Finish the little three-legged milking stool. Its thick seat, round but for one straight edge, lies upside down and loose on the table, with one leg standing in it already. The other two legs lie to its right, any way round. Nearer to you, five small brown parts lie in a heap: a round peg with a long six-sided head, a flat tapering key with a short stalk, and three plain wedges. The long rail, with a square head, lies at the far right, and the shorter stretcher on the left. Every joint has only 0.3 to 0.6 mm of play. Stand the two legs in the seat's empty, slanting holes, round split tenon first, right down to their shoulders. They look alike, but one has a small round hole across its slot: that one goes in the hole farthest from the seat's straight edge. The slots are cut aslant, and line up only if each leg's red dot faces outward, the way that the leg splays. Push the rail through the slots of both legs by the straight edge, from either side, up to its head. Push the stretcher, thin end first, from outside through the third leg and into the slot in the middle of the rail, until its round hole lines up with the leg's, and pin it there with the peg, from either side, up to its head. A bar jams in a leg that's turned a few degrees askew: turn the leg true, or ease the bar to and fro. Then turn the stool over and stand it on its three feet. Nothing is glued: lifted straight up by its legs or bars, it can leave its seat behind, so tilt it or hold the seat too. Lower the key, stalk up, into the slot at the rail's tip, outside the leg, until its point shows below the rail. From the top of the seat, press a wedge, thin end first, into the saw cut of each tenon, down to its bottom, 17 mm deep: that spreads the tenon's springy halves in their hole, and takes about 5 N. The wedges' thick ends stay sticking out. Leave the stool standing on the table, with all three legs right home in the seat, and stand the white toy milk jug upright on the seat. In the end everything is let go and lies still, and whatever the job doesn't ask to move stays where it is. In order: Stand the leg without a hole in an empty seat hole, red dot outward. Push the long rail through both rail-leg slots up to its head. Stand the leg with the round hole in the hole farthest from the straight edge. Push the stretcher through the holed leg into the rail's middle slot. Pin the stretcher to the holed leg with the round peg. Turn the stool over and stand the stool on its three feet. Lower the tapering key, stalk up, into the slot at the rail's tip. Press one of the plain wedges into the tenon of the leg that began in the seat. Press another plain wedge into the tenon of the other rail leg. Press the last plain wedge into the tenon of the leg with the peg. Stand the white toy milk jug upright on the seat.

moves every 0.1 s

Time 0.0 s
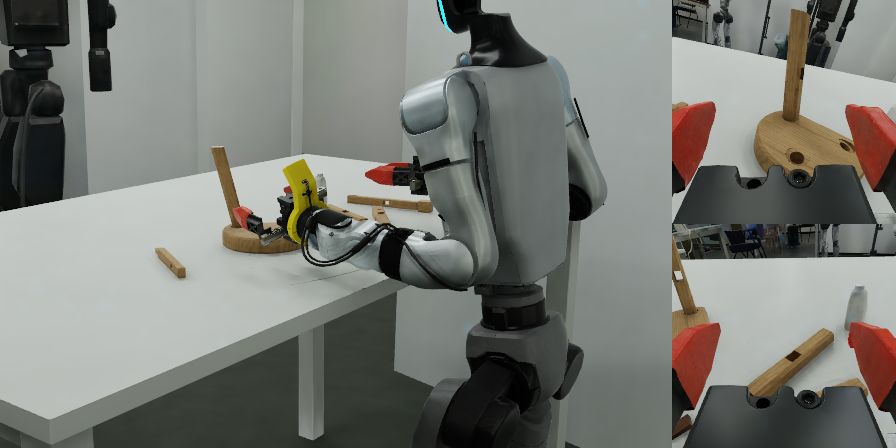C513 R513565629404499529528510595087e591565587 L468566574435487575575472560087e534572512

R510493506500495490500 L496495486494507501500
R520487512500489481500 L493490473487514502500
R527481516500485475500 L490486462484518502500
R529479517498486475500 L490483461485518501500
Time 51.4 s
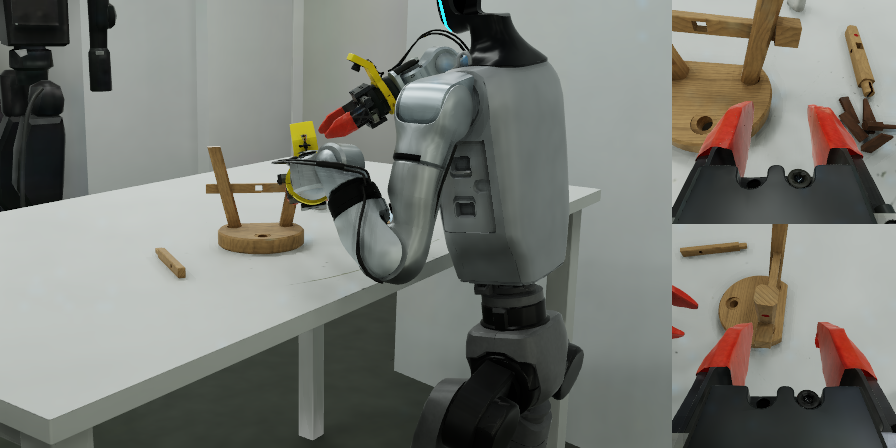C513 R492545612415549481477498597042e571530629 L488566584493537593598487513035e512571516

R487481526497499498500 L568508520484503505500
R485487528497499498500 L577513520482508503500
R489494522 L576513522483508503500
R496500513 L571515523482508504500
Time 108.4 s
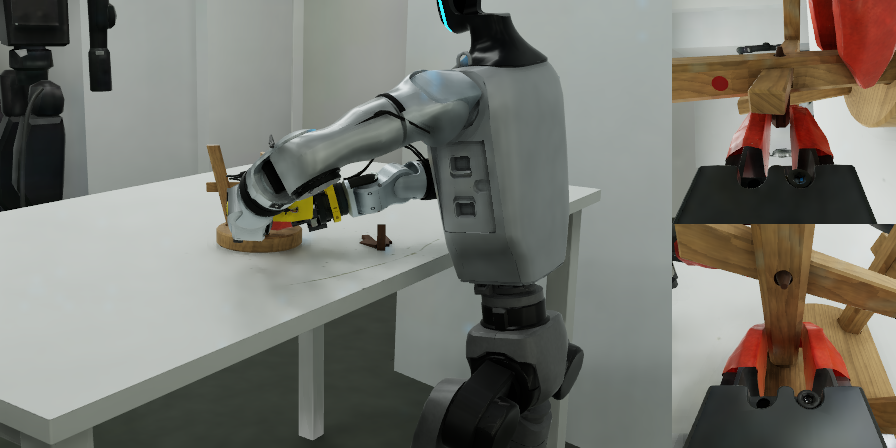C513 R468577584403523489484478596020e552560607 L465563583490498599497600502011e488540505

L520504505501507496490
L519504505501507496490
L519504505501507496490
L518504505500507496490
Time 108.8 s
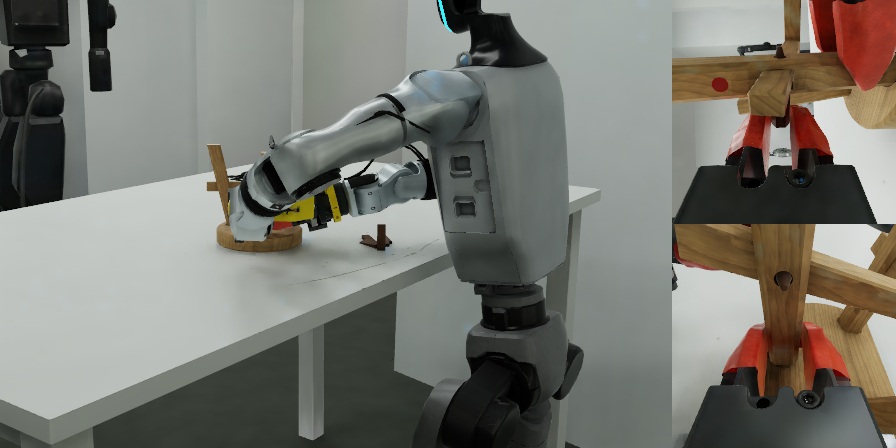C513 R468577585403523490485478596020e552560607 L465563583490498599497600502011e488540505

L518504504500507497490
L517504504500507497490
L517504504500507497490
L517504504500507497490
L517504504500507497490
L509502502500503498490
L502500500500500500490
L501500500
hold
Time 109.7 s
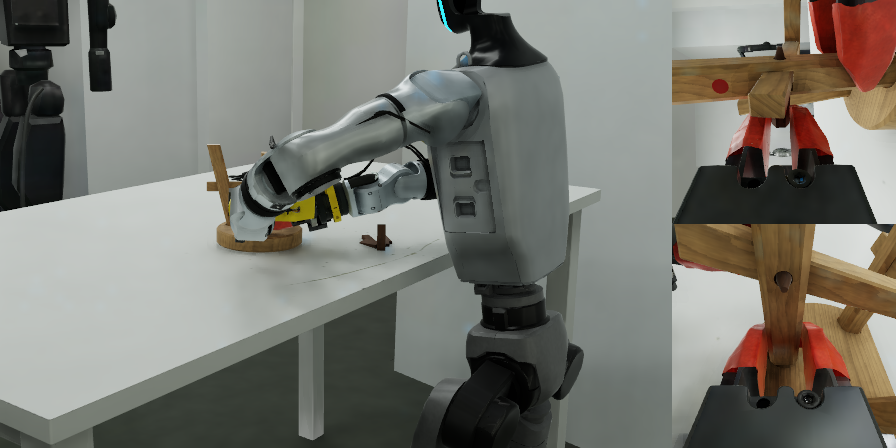C513 R468577585403523490485478596020e552560607 L465563583490498599497600502011e488540505

L502501501
L502501501500501500514
L502501501500501500510
L502501501500501500507
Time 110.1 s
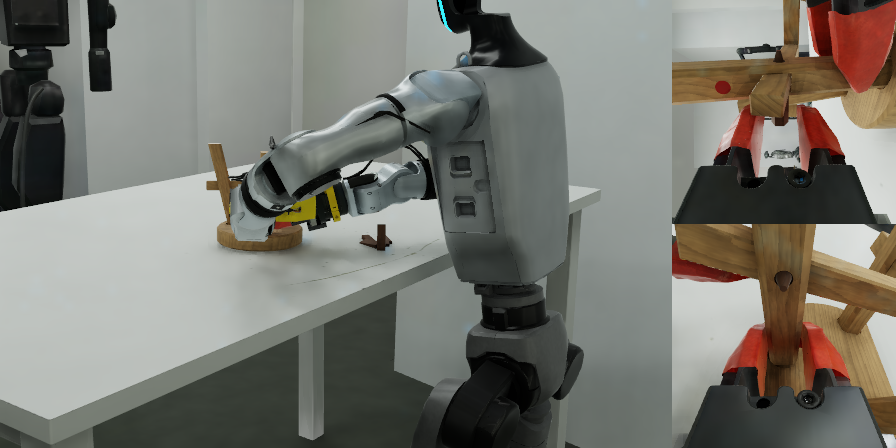C513 R468577586403523492486478597020e552560608 L466563583491498600498600502021e488540505

R500501497
R501501497
R501501497
R501501497
R500501497
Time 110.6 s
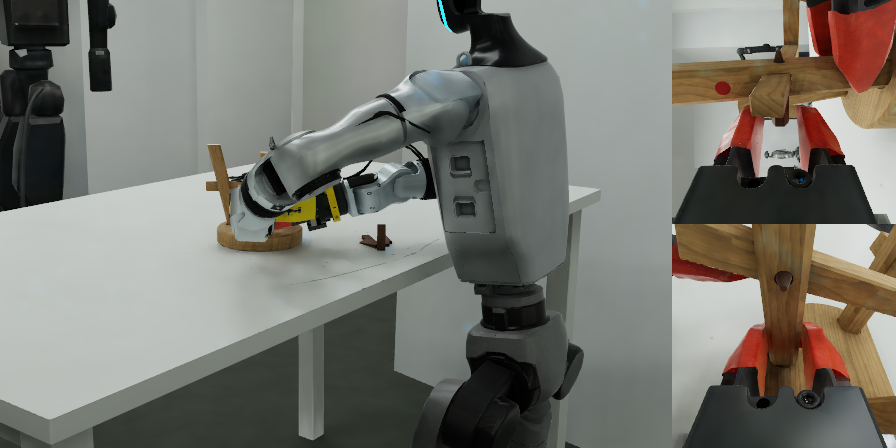C513 R468577586403523491486478596020e552560608 L466563583491498600498600502020e488540505

R500501498 L501500494
R501501498 L501499490
L501500487
L501499492
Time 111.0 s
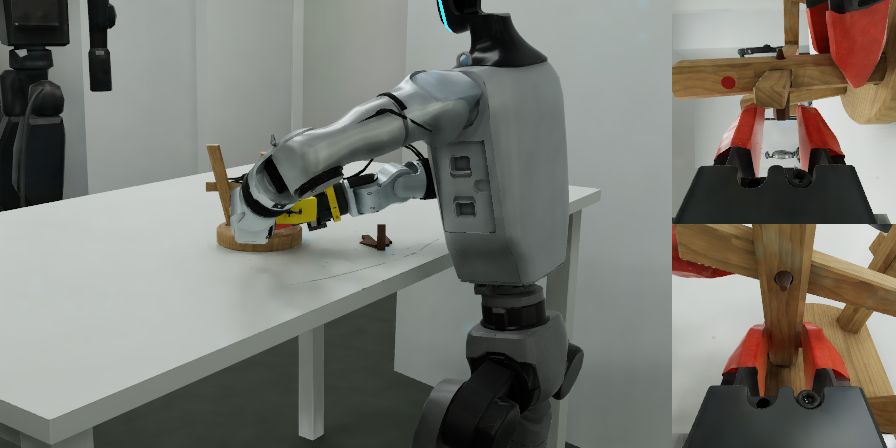C513 R468577585403523491485478596020e552560608 L466563580491497600498600502020e489539503

L500500493
L499500492
L499500490
L498500489
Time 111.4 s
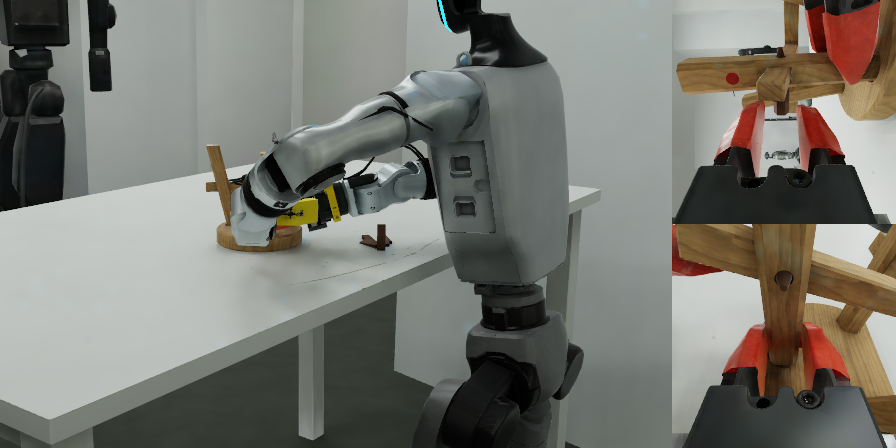C513 R468577585403523491485477596020e552560608 L467563578492497600498600503020e489538502

L499500491
L498500494
L498500496
L498500497
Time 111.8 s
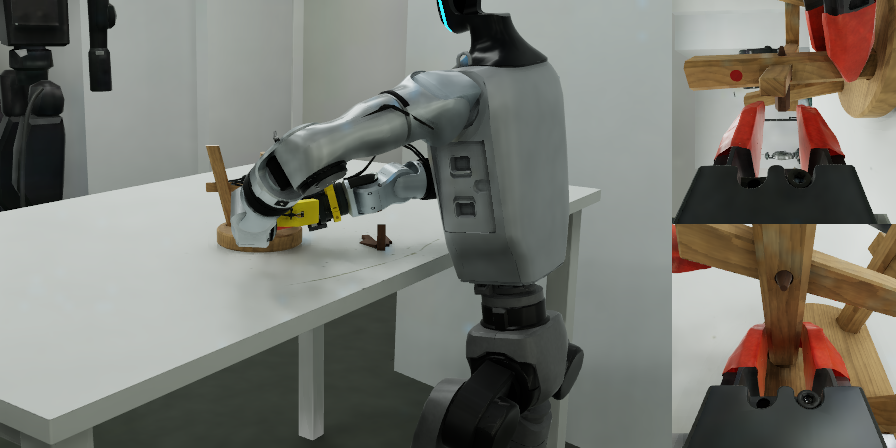C513 R468577585403523491485478596020e552560608 L467563577492497600498600503020e489538501

L497500497
L497500497
L497501498
L498501498
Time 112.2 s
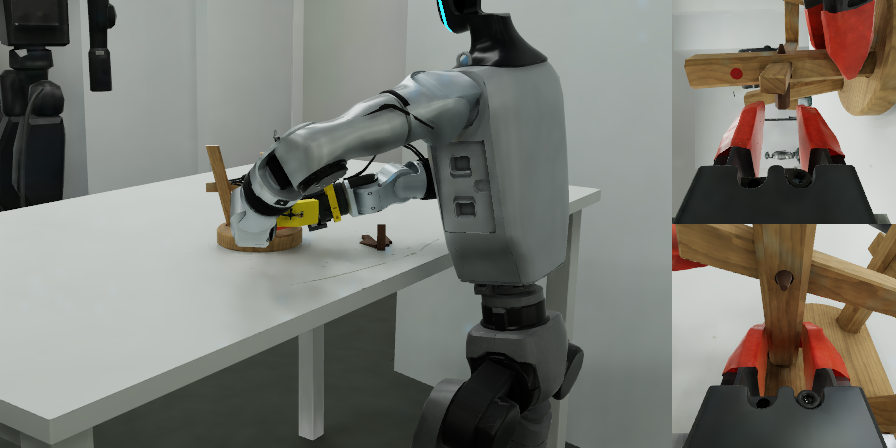C513 R468577585403523491485478596020e552560608 L467563576492497600498600502020e490538501

L498500499
hold
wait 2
Le507512495
Le514525493
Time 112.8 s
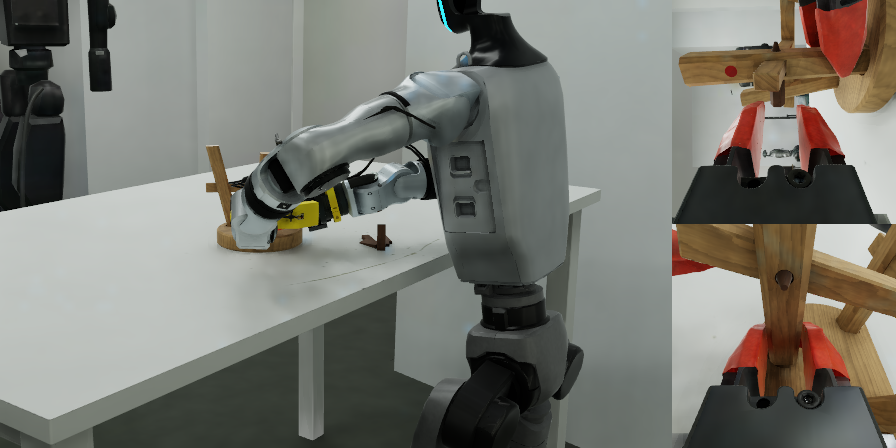C513 R468577585403523491485478596019e552560608 L467565576491499600500600501020e491540501

L499496501e519534493
L495489502502500503500e519534499
L496494500e521536503
L498502497e523538508
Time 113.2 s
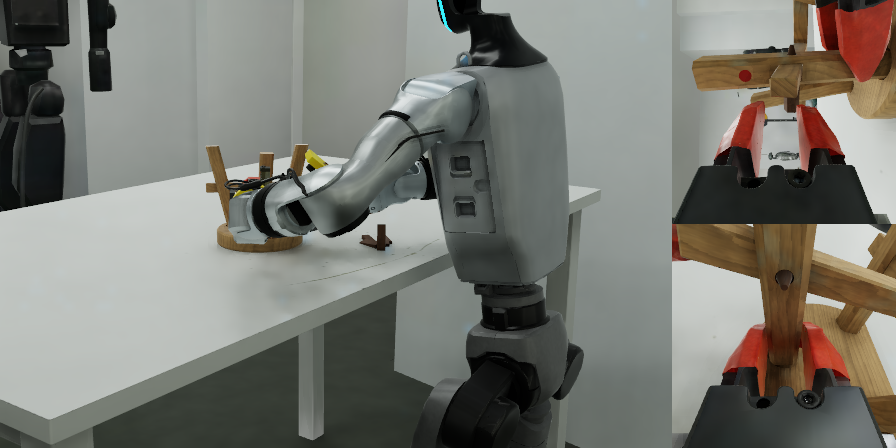C513 R468577585403524491485478596019e552560608 L467561578493495600497600505020e496550500

L499507493497498500500e525539512
L498508492497498499500
L497508492497497499500
L498509494497498498500
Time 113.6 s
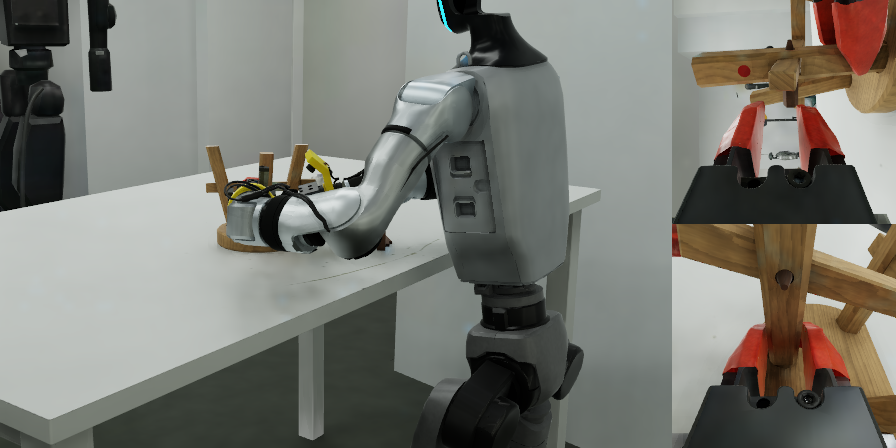C513 R468577585403524491485478596019e552560608 L466562577492497600496600503020e500557503

L501507497
L502504498
L500502499
hold
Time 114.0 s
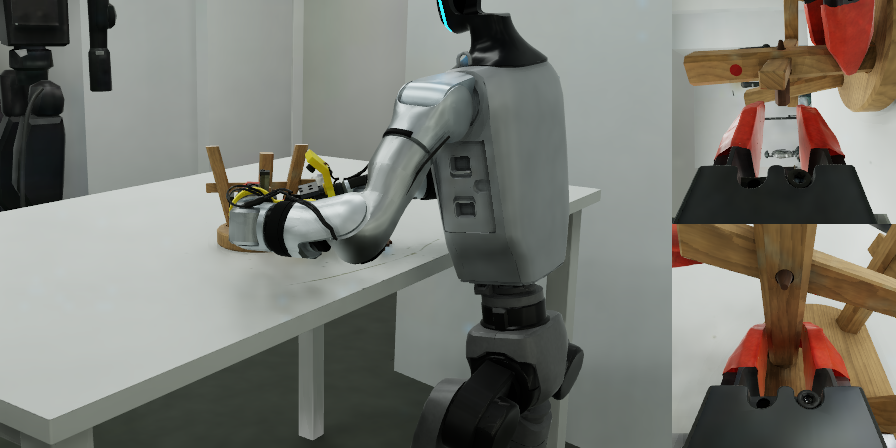C513 R468577585403524491485478596019e552560608 L466563576491498600498600502020e502559503

hold
hold
hold
hold
L496482497495499490500
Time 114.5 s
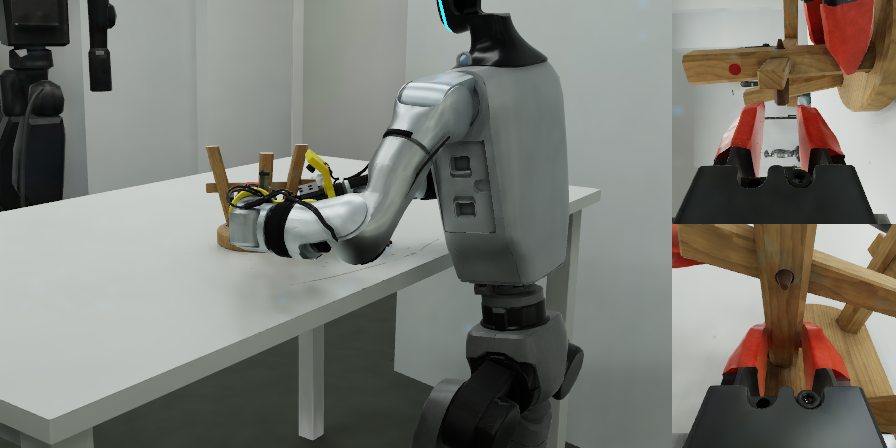C513 R468577585403524491485478596019e552560608 L466563576491500600499600500020e501558502

L493463493489498480500
R499500502500497500490 L491445491488498473500
R498501503500494500490 L493443491488498470500
R496500504500490500490 L500451486489497468500
